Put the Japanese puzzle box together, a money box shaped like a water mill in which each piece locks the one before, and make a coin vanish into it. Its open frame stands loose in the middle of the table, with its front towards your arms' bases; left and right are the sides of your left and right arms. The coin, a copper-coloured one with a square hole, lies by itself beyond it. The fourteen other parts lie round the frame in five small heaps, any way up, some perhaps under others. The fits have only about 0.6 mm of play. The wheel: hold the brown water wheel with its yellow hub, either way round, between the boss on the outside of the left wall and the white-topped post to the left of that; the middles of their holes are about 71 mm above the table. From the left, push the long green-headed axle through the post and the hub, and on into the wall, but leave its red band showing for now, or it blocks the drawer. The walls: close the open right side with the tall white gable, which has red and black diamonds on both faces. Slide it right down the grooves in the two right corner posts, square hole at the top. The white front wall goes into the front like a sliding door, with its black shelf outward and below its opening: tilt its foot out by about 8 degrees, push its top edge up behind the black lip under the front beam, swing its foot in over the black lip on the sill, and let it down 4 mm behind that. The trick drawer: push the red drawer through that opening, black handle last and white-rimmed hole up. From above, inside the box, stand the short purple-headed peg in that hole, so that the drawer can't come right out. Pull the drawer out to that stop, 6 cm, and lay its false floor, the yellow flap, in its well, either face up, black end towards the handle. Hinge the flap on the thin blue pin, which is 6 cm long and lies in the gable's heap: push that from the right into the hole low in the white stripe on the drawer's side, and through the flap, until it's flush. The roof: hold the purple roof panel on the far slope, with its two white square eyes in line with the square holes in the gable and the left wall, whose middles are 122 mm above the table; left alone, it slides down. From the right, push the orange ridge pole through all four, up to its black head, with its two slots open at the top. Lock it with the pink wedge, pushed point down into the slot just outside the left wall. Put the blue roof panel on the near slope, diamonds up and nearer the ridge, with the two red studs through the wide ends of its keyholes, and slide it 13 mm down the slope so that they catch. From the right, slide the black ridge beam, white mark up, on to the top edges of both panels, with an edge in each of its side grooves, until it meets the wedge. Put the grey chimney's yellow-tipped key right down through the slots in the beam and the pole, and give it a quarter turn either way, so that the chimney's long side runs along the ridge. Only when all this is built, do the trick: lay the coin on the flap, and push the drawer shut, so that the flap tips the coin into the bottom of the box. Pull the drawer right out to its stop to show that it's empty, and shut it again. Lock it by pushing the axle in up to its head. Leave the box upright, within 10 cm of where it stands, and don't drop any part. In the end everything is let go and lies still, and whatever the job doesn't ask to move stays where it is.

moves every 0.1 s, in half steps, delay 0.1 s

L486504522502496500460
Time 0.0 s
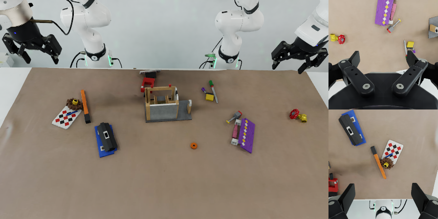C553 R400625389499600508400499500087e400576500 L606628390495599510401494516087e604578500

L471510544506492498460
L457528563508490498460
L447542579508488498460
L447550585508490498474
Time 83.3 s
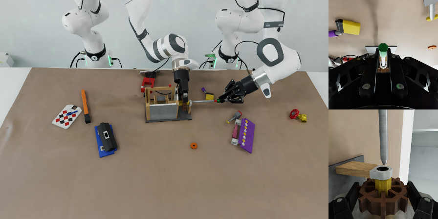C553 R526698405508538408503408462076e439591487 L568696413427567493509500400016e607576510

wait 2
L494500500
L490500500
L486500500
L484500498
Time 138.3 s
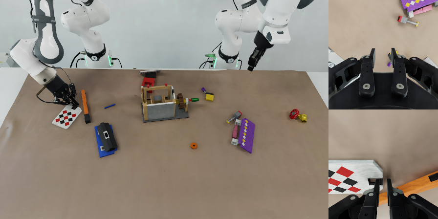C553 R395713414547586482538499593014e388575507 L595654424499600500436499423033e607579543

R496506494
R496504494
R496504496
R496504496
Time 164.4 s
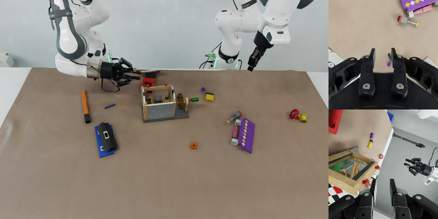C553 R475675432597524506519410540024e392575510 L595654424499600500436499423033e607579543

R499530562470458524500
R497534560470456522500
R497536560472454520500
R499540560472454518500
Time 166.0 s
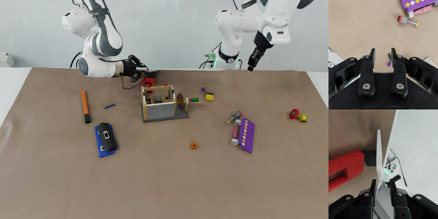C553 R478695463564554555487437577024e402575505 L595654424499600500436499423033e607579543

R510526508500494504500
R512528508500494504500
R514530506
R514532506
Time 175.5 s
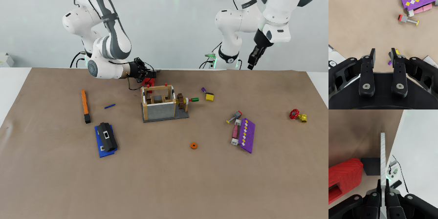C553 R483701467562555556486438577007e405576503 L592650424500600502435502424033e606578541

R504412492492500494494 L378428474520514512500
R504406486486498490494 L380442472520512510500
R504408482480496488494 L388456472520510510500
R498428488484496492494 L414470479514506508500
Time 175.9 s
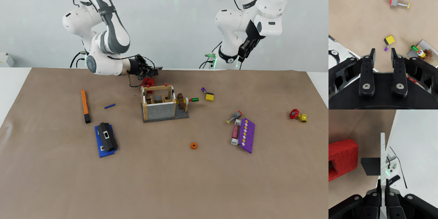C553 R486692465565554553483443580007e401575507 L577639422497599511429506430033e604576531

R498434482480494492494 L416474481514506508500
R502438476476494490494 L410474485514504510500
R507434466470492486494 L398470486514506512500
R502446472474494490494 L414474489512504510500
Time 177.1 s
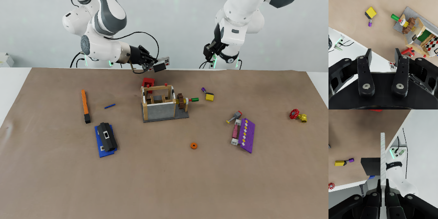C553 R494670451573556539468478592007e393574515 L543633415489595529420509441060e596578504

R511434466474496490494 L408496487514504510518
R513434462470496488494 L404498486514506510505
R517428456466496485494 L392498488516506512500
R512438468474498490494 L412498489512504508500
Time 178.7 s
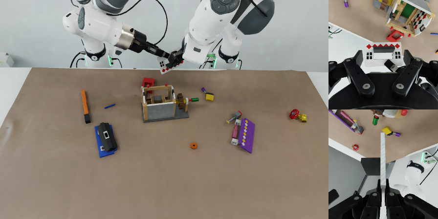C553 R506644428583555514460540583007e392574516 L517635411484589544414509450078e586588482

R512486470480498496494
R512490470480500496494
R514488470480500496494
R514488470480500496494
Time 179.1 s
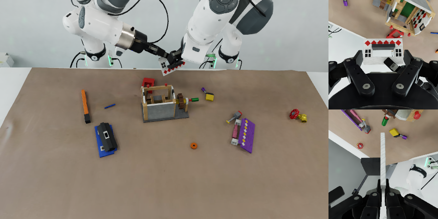C553 R507644426584554510460548578007e393574516 L517635411483588544414509450078e586588482

R510488476486500498494
R508488480490500498494
R506488484494500498494
R504488486
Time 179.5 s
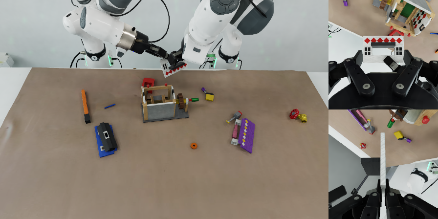C553 R508644424584553508460552575007e394574515 L517635411483588544414509449078e586588482

R502488486
R502486488
R502488488
R500492492
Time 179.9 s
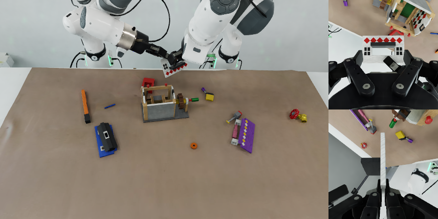C553 R509643423585553507460553575007e394574515 L517635411483588544414509449078e586588482

R500498494
hold
hold
hold
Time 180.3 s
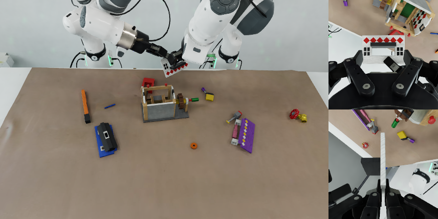C553 R509642423585553507461554575007e394574515 L517635411483588544414509449078e586588482

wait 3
L498508504
L496518508
L494526512
L494536516
L494540518
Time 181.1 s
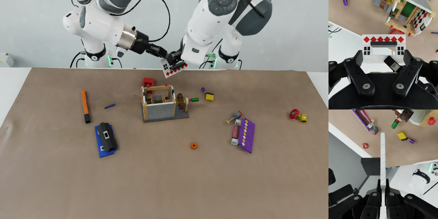C553 R509643422585553506461554575007e394574515 L516637412484588544414509450078e585588482

L496540520
L500534522
L502528522
L506522522
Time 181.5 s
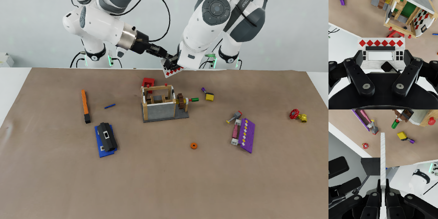C553 R509643422585553506461554575007e394574515 L514642413484588545414510450078e585587483

L506520522
L506520522
L504520522
L504518522
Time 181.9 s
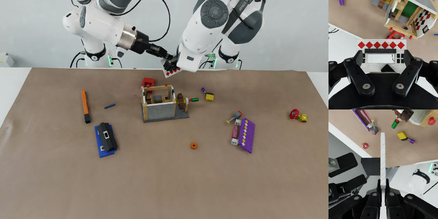C553 R509643422585553506461554575007e394574515 L514645414484588545414510450078e586587484

L504514518
L506508516
L506506514
L506504512
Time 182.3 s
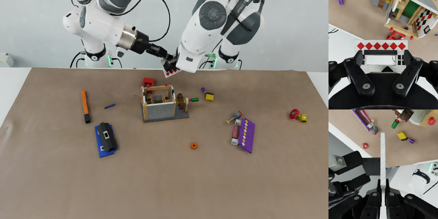C553 R509643422585553506461554575007e394574515 L514646415484588545414510450078e586586485

L506504512
L506504512
L506506512
L504506508
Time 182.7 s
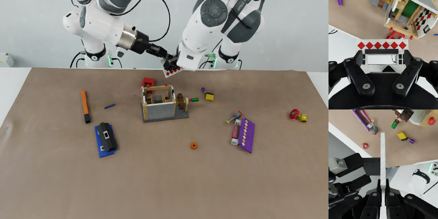C553 R509643422585553506461554575007e394574515 L514646416483589543414509450078e587585487

L502506502
hold
L498502496
L498500496
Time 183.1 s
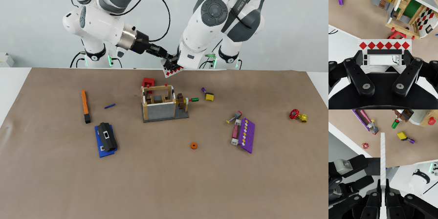C553 R509643422585553507461554575007e394574515 L515647417484589543414509450078e587584488

L498498496
L498498496
L498498496
L498498496
L498498496
L498500496
L498500496
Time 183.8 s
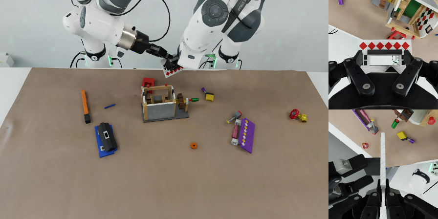C553 R509643422585553507461554575007e394574515 L515646417483588544414509449078e587584488

L498500496
L498500496
L498500496
hold
L498504500
L498508504
L498508504
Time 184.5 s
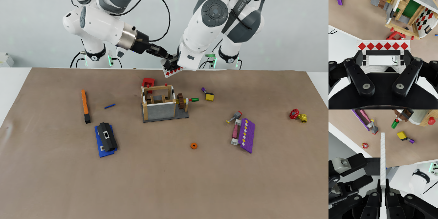C553 R509643422585553507461554575007e394574515 L514647417483588544414509450078e587584488

L500506504
L500504504
L502502504
hold
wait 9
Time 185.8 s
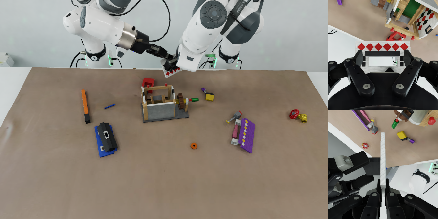C553 R509643422585553507461554575007e394574515 L514648417483588544414509450078e587584488

hold
hold
hold
hold
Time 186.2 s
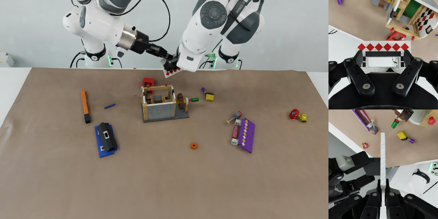C553 R509643422585553507461554575007e394574515 L514647417483588544414509450078e587584488

hold
hold
L498504500
L498508500
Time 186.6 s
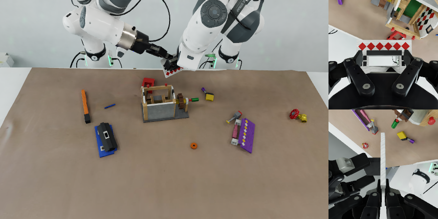C553 R509643422585553507461554575007e394574515 L514647417483588544414509449078e587584488

L498510502
L496510504
L496508504
L496504504
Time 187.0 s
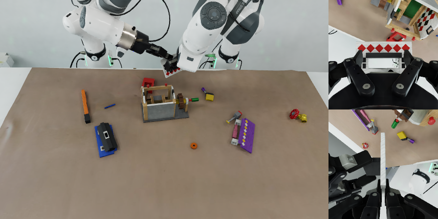C553 R509643422585553507461554575007e394574515 L514649417483588544414509449078e587584489

L498500504
hold
hold
hold
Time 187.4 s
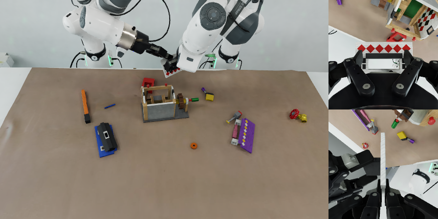C553 R509643422585553507461554575007e394574515 L514649418483588544414509449078e587584489

hold
hold
L500502498498500500460
L500500498498500500460
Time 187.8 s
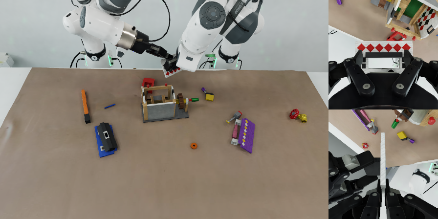C553 R509642422585553507461554575007e394574515 L514649418483588544414509450077e587584489

L500500500500500500460
L502500500500500500460
L500500500500500500460
L500500500500500500460
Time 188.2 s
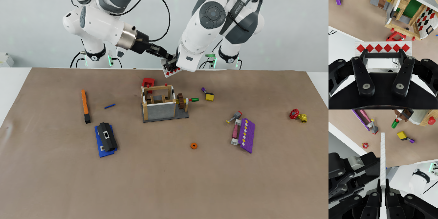C553 R509642422585553507461554575007e394574515 L514649418483589543414508450060e587584489

hold
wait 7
R500500502500500500516
R500500502500500500516
R500500502500500500516
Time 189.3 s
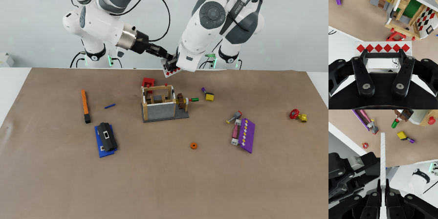C553 R509642422585553507461554575018e394574515 L514649418483589543414508450060e587584489

hold
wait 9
R482488498
R462476495
R442466495
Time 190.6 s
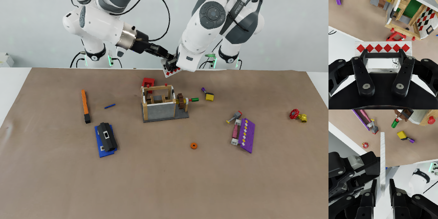C553 R508641422585552506461554575023e393574516 L514649418483589543414508449060e587584489

R428460495
R416456497
R410454499
R414458499
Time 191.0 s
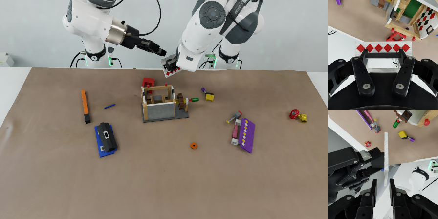C553 R498634421586551506462555574023e389575520 L514649418483589543414508450060e587584489

R408468495498500516500
R404478492496498526500
R406482489494496532500
R406484483493496534500
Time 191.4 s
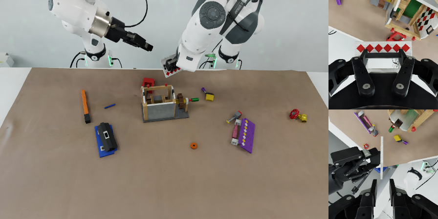C553 R485630421581558506456554572023e384576525 L514649418483589543414508450060e587584489

R404486477493496536500
R400490472493496536500
R426494475496498528500
R424498473496498528500 L498496502494508502490
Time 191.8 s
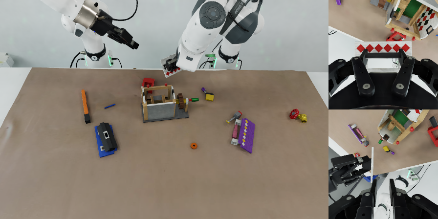C553 R471628420572569506447550568023e383576529 L514649418483589543414508450060e587584489

R416502473496498530500 L498492502490518506490
R402502472495498534500 L496490506486524508490
R422500475498500526500 L500492506488520506490
R418502473498500526500 L504494506486520504490
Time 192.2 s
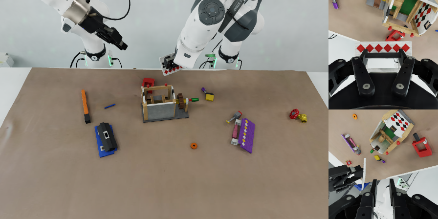C553 R461628418563578505439545565023e384576529 L512647418482590541410502457060e587583491

R412508473496498528500 L506496506484524504490
R398510470495496532500 L506496506480528504490
R420506475498496526500 L508498506484522500490
R416510473496496526500 L508498506484522500490
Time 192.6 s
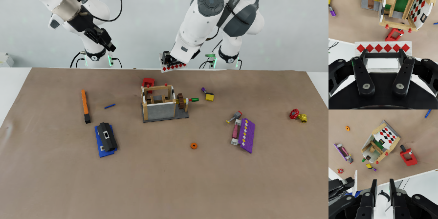C553 R449629417554584504434539564023e384576530 L511646419482591537405494468060e588582493

R410516471496494530500 L506500506482526500490
R396524468494492532500 L506500504480530502490
R418516471496494526500 L506502504484522500490
R416520469498494526500 L506500506484522498490
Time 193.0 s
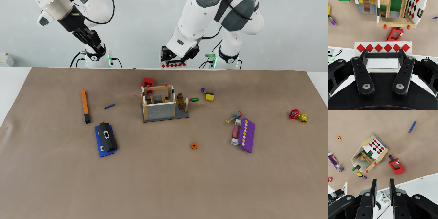C553 R438632416544590503428533561023e384576531 L511644420483593532403489480060e589581496

R410526469498492528500 L506500506482526498490
R399532464497492532500 L504500506480530500490
R419526467498494526500 L506500506484522498490
R419532465500494528500 L506500506484522498490
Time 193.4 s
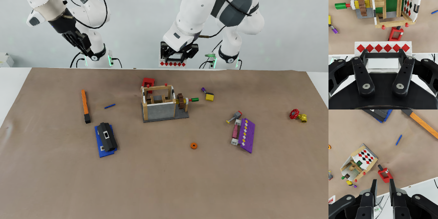C553 R428635415534594502423527559023e385576531 L510644421484595528401486493060e589580499

R413542465500492530500 L508500504482526498490
R403552464499492534500 L506502504480530500490
R422542469500494526500 L506502504484524498490
R422550469500494528500 L506502506484524496490
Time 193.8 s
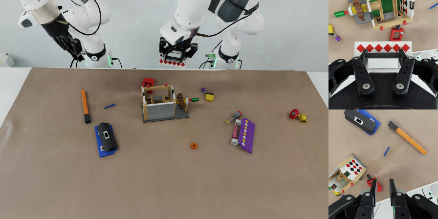C553 R417640413523597501419518556023e386576530 L509643421485596524402483506060e590579501

R418558469498492530500 L506502506482526496490
R413564467497492532500 L504502504480530498490
R430554469498494524500 L504502504484522496490
R438552469498494522500 L506502504482524496490
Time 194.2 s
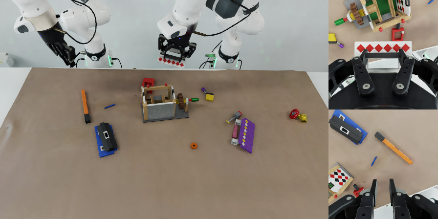C553 R408647412512599502416509553023e387576529 L508643422486597519404482520060e591578504

R442548469498494522500 L504502504482526496490
R444546469498494522500 L504502504480528496490
R452540471498496520500 L504502504484522496490
R462528473498496516500 L504502506480530494490
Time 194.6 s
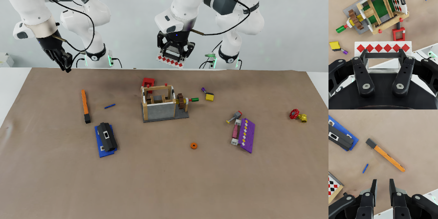C553 R403652411505600501414504552023e387575529 L507642423487598514407483532060e591578506

R470518476498498512500 L502502506476538494490
R474512476498498510500 L500504508474546494490
R476508476498498510500 L498504512472548494490
R476508476498498510500 L498506512472550492490
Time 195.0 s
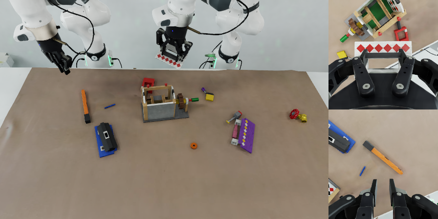C553 R402653411504600501414503552023e388575528 L506643424489599507416487552060e592577510

R476508476498498510500 L500508512472550492490
R482508480500498508500 L500508512472548490490
R488506484 L500510510472548490490
R494502488 L502508506478536490490
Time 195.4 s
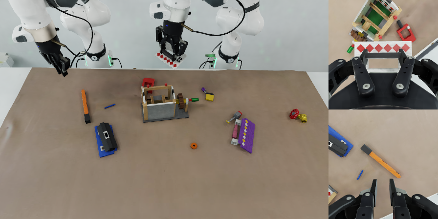C553 R400655409500600500414500551023e388575527 L504644426491600498431496572060e593576514

R498496492 L506504504484522492490
R500492494 L508502498490510494490
R500492498 L508500494492506494490
R500494502 L508498494492504494490
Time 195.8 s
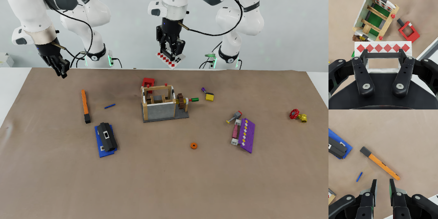C553 R399655407499600500414499551023e389575526 L504644427492600495438499578060e594576516

R500496504 L508498494492502494490
R500498506 L504498496494502496490
R500500506
R500500506
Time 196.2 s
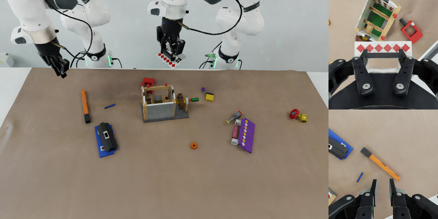C553 R399654407499600500414499551023e389575525 L504644427494599492439503579060e594576516

R500500506 L504500498
R500498504 L504500496
hold
hold
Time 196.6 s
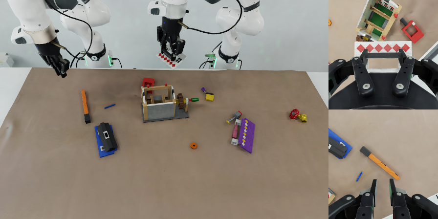C553 R399654407499600501414499551023e389575525 L505644427495599491439504579060e594576517

hold
hold
L494504506494514498490
L490508508488528494490
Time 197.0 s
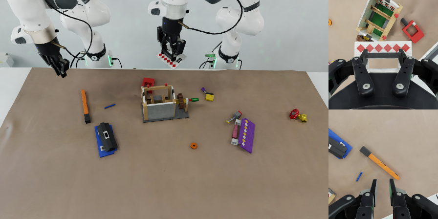C553 R399654407499600501414499551023e389575525 L505644426495599491439504579060e594576517

L490514514484542492490
L490516516482548490490
L490520518480550488490
L490520520480550486490
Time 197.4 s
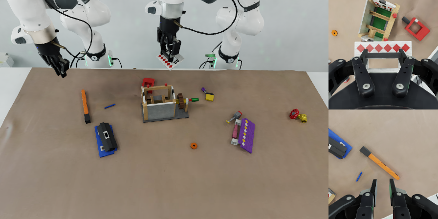C553 R399654407499600501414499551023e389575525 L503647427497598482458515590060e595576519

L488522520480552484490
L488524520482552484490
L488526518482552484490
L490528518482550482490
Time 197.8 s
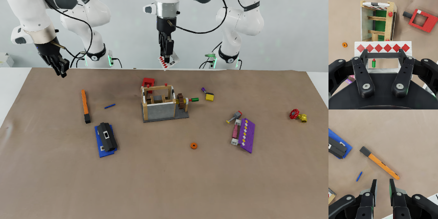C553 R399654407499600501414499551023e389575525 L501650429499596473484527595060e595576522

L490530518482550480490
L488530520482550480490
L488532518484548478490
L488534518484548478490
